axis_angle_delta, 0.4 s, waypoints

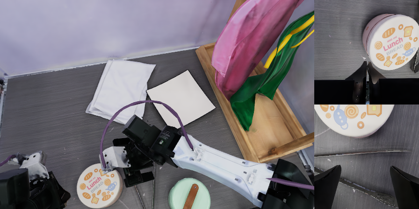R 268 53 89, -9 63 -77, 99 15 1, 87. L 220 254 134, 44 -15 -88, 8 -97 21, 0. Camera 147 2 769, 42 -10 -90, -22 -98 0

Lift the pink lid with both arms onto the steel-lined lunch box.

right position: -0.9 -3.2 2.7; rotation: 0.14 0.39 0.91 2.7; gripper: 8.8
left position: 1.9 -6.6 -0.7; rotation: 0.40 0.34 -0.85 34.3
